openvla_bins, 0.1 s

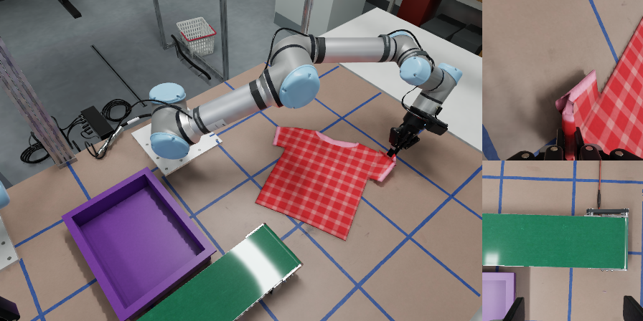R -384 296 501, 8 70 71, -76 50 -41, 88. L 524 -24 1161, -41 82 40, -85 -18 -49, 11. Camera 956, 0 -62 -79

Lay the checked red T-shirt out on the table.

128 128 128 128 128 128 255 128 128 129 128 128 128 7
